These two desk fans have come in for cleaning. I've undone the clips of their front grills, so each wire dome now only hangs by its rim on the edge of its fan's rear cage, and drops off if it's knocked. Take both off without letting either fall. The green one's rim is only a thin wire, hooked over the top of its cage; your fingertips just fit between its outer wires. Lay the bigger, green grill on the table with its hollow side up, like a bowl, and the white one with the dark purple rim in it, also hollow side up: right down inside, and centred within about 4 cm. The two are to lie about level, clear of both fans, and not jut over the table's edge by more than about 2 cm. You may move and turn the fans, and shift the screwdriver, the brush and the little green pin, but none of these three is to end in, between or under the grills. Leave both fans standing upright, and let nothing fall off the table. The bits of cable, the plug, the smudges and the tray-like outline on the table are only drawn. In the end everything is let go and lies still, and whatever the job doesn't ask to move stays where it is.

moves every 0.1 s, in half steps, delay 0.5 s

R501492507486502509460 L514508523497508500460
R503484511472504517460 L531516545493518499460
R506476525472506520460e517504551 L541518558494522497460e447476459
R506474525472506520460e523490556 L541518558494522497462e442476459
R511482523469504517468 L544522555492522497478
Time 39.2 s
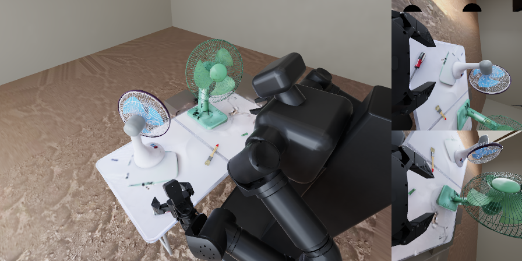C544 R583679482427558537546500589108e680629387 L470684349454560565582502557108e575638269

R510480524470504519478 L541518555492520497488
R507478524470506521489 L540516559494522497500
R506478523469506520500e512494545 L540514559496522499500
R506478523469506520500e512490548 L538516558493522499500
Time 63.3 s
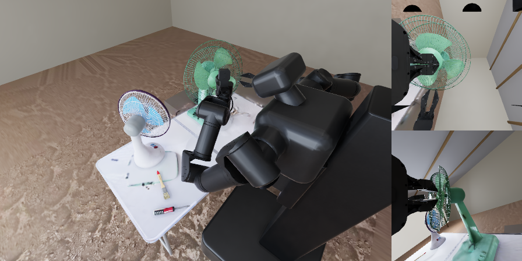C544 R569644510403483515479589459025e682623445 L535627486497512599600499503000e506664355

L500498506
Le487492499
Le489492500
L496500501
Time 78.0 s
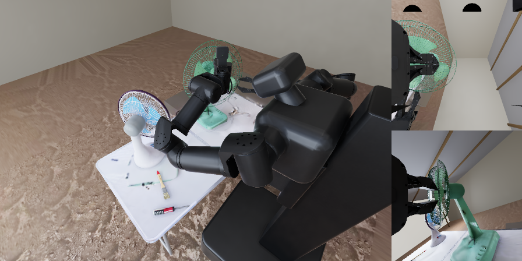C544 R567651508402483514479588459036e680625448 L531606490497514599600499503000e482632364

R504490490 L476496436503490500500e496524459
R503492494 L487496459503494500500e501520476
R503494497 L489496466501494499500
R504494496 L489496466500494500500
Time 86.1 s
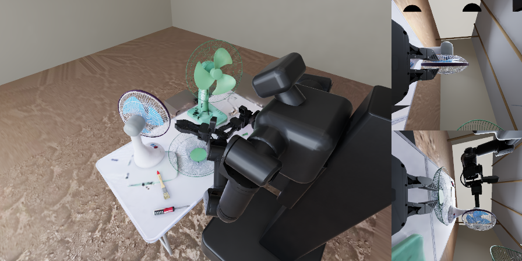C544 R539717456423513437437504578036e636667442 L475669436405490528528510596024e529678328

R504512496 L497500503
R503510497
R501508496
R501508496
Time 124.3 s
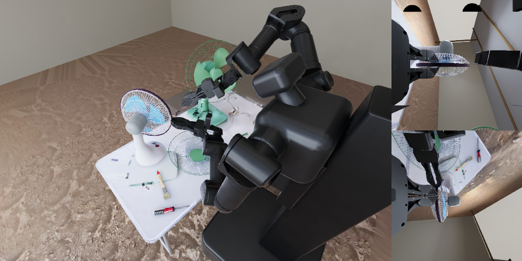C544 R487638437418557495444423529000e606564481 L469669441403488523522509597017e527676337

R568496531483502500500
R564500529483502500500 L500500503
R564508529482502499500 L501498507500498500490
R561510527483502500500 L501498507
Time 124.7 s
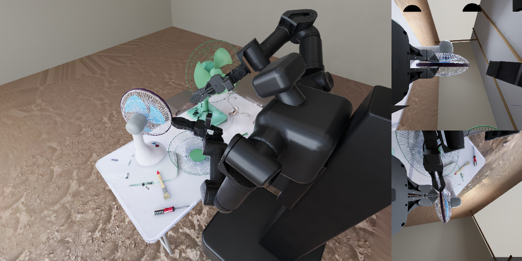C544 R497636441419557490443426535000e623570484 L469669442404487523522509597017e527676337

R557518525482502501500 L500500506500496500490
R555526524479502502500 L500502506
R555532527477502500500 L501500507
R552538529480502500500 L499500507
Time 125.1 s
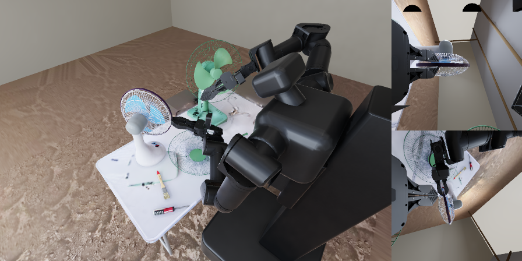C544 R511637446420557484442431543000e644586483 L469669442404487523522509597017e527676338

R552542532482504499500 L499500507
R554546531480502497500 L497500508
R534530522487502499500 L499500507
R534532525487504499500 L500500508500502500490
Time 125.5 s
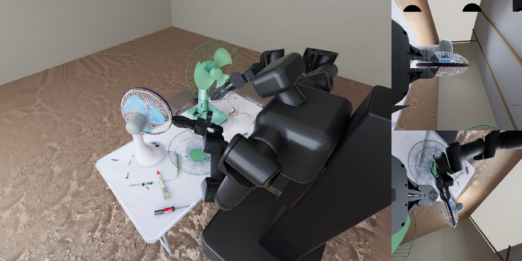C544 R522640450420556477441436549000e661610475 L470668444403487522521509597017e528676340

R545538522484500499500 L501498510500506500490
R555550532482502499500 L504498513500508500490
R535532521489502497500 L501498507
R534534520487504496500 L504498510499506499490
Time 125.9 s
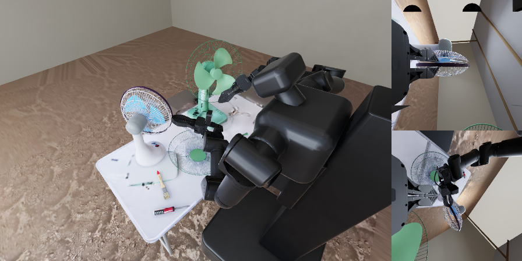C544 R533649455421552469440444558000e672625460 L470668445403487521520509598017e528676342

R545538520484500499500 L509496514499510499490
R551546528482502499500 L511494514497512500490
R535534521487502499500 L507496507497508500490e479498490
R530528515489502497500 L506496506499506499490e480498492
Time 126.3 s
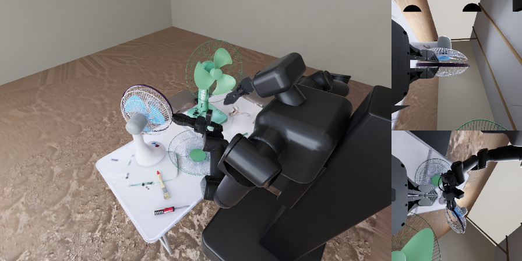C544 R542655459421550464440450562000e675628452 L470667447404487525524509597017e527676342

R528524511490500499500 L507494507500508500490
R527524513490502499500 L509496508500508500490
R523520511492502497500 L507500504
R517518508493500499500 L504498504499504499490
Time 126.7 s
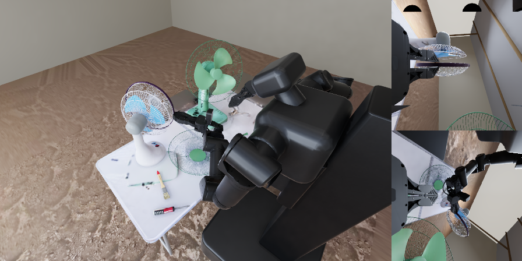C544 R550662463422547459439457567000e677630448 L472666450406488531530510595017e526676341

R513514507 L504498504
R511512506496500499500 L503500503500504500490
R509508506 L501502501e486496497
R509508506497500500500 L501500501e484496499
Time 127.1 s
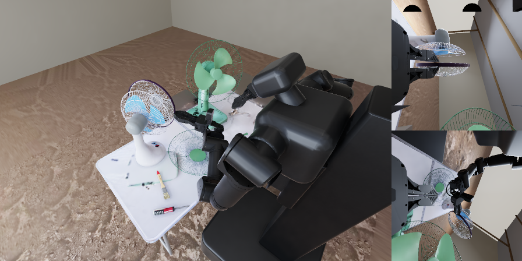C544 R555666465422545457439461569000e678630447 L473665451407488536535510593017e523675339

R508508503496500501500 L501496501500502500490
R507508504 L503498503
R506506503
hold
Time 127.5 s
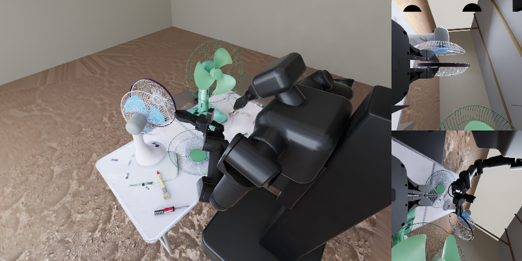C544 R558669467422544455439464570000e678630446 L474665452408489538537511592017e523675339

hold
hold
hold
hold
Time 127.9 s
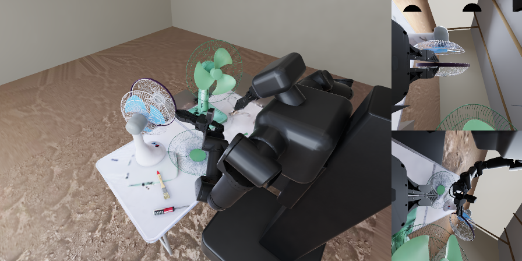C544 R559670467422543454439465571000e678631446 L474665453409489539538511592017e521675338

hold
L518502476500510506490
L538506453501520510490
L548514440500524511490
L551510443500524511490
L548508443501524510490
L548510443501524510490e493486414
L546510442500524511490e495482417
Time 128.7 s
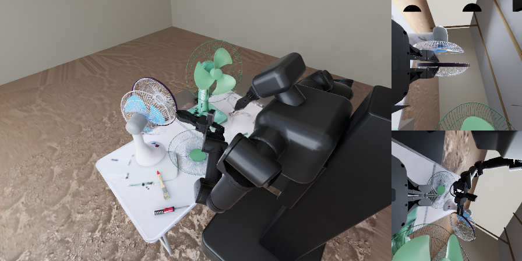C544 R560670467422543454439465571000e678631446 L476664450411486544542511590017e519675334

L544512439499522510490
L542510440500522511490
L548510443500524511490
L546512442497524514490
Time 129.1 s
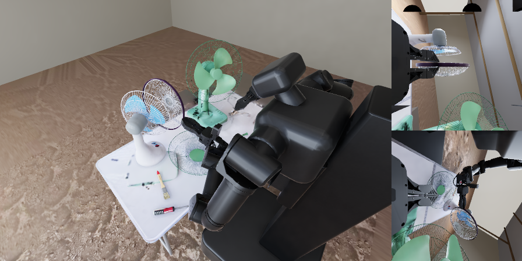C544 R560670467422543454439465571000e678631446 L486666439422478558556515581017e514673316

L538510453497520511490
L532512456493520513490
L535510453490522518490e481458448
L525514457485520524490e479454451
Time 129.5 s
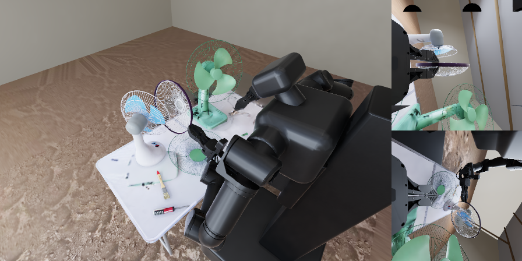C544 R560670467422543454439465571000e678631446 L494667429433473569566520573017e511668302

L514514469482516524490
L501510479479512527490
L500510483477512528490
L497508486479510530490
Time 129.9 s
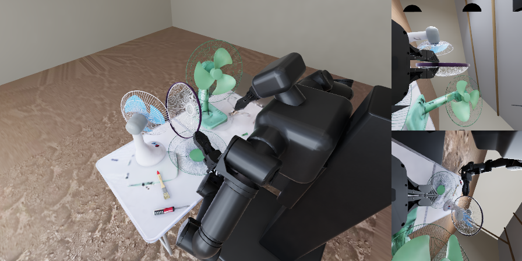C544 R560670467422543454439465571000e678631446 L503669418450468581575531559017e505660291

L497508489479510530490
L497506489480512528490
L497506486479512530490
L496506487479510530490
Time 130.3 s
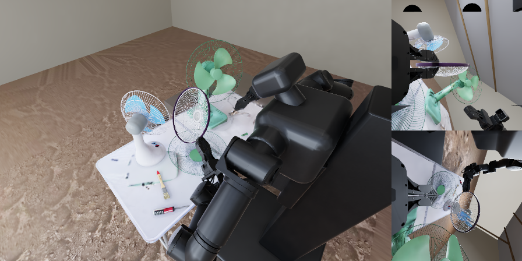C544 R560670467422543454439465571000e678631446 L507673412466473590573552543017e500650283

L497506489479510530490
L497506489479510530490
L497506489480510528490
L499506487480512528490
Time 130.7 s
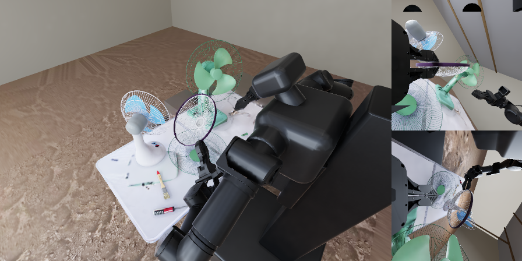C544 R560670467422543454439465571000e678631446 L507675409478481596565570529017e495641279

L497506489477512528490
L497506489479510530490
L499504490480510528490
L499506490480510526490
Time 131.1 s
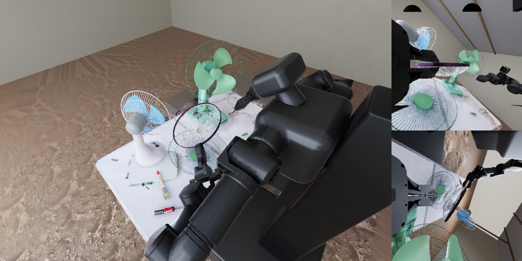C544 R560670467422543454439465571000e678631446 L507679406489496599547588509017e490628276

L496502493485508524490
L497500494487508518490
L499502493489506517490
L497502494487506518490
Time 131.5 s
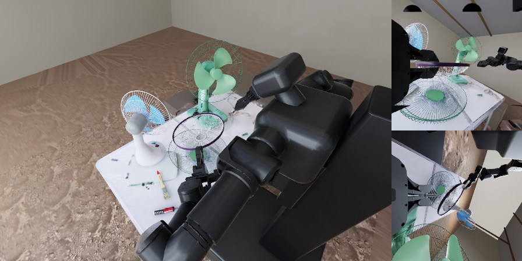C544 R560670467422543454439465571000e678631446 L507682404497511599527596490017e488619274

L499504493487508518490
L497498497493506513490
L497496500
L499496501
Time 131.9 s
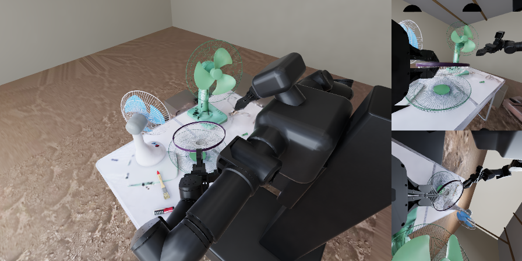C544 R560670467422543454439465571000e678631446 L507683402501522598513597478017e487613274

L496496501
L496498501
hold
hold
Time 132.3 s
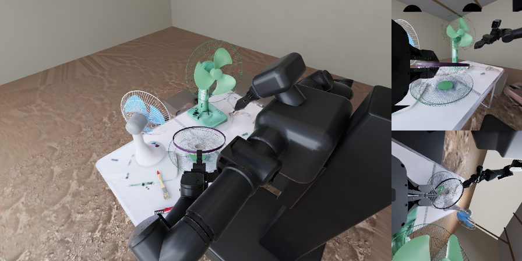C544 R560670467422543454439465571000e678631446 L507685400502531595500595469017e486609274

hold
L497528500507498501490
L499558499514496500490
L501552493506496497490
L501550493504498499490
L501548496511498500490
L503554492507498499490
L501544493504500499490
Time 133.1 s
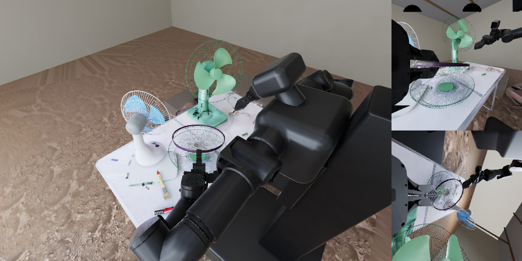C544 R560670467422543454439465571000e678631446 L506687401502526597499597474017e487613274

L501534499
L503530497503498500490
L503522497
L503520497
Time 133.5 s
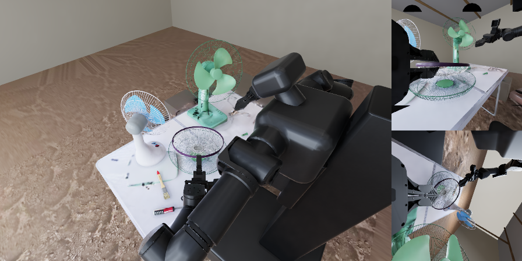C544 R560670467422543454439465571000e678631446 L506695401500520598499598480017e489623275

L501516499
L503514497
L503512497
L503512500
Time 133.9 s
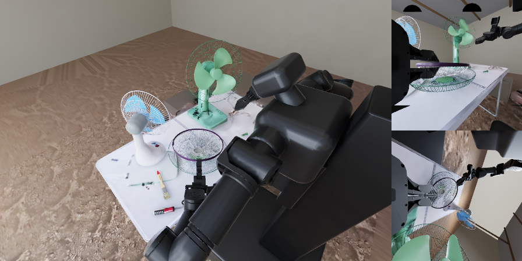C544 R560670467422543454439465571000e678631446 L506703400500517599499599483017e491629276

L503514500
L503514497
L501510496
L501508496
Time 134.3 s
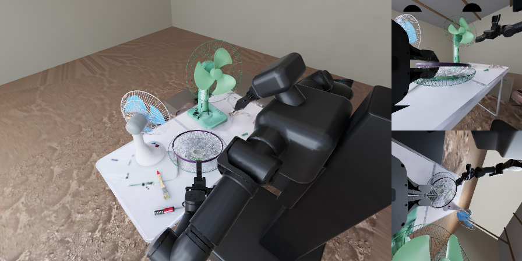C544 R560670467422543454439465571000e678631446 L506706400499517599499599483017e492632276

L501508496
L501508496
L501508496
L501508496
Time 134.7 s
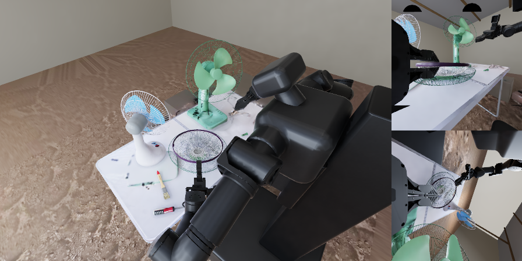C544 R560670467422543454439465571000e678631446 L506707400499516599499599484017e492633277

L501506496
L503504497
L501504499
L501504499
L501504499
L501504496
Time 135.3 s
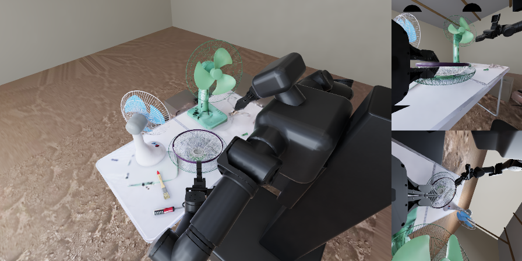C544 R560670467422542454439465571000e678631446 L506707400499516599499599484016e492633277

L501504496
L501502499
L501502499
L500502497
L500502497
L501502499
L501502499
L501502499
L500502497
L500502497
L501502499
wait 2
L500500497499500499514
L500498497499500499509
L501490487501500501507
L501484479
L501468467
L501450462
L501428456
L504416453
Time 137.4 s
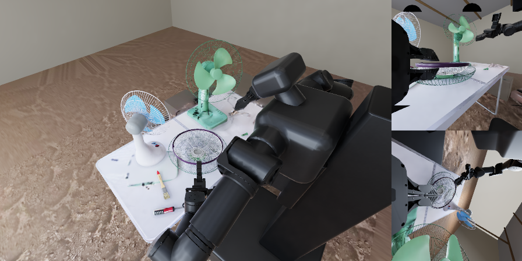C544 R560670467422542454439465571000e678631446 L506708399499518598500598482024e492632276

L504446473
L506480494
L501494501
L499496501
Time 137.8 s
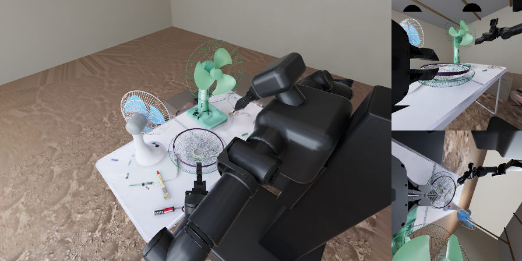C544 R560670467422542454439465571000e678631446 L506701392499518598499598482024e490623274

L499496501
L499496501
L499496501
L499496501
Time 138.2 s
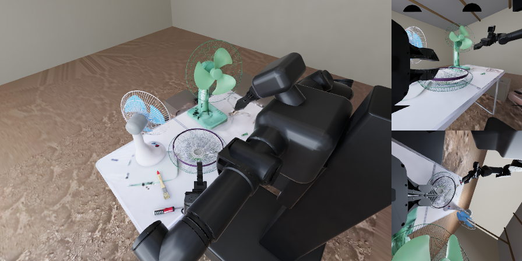C544 R560670467422542454439465571000e678631446 L506693387499518598500598482024e488611273

L499496501
L499496501
hold
hold
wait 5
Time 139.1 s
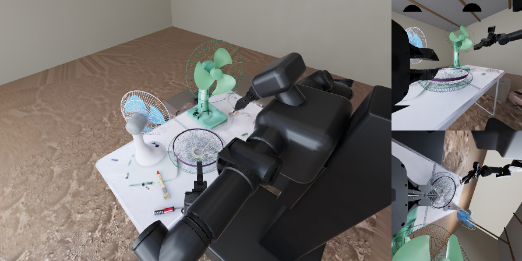C544 R560670467422542454439465571000e678631446 L506692387499517599500599483024e488611273

hold
hold
hold
hold
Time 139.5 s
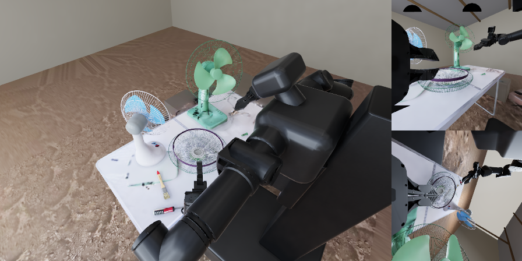C544 R560670467422542454439465571000e678631446 L506692388499517599500599483024e488611273

hold
hold
hold
hold
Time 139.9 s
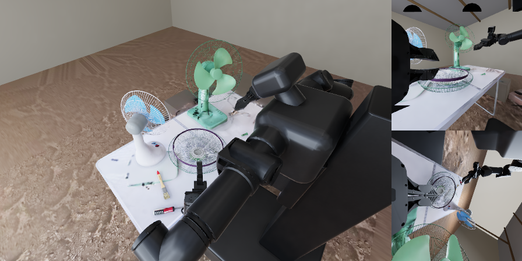C544 R560670467422542454439465571000e678631446 L506692388499517599500599483024e488611273

done
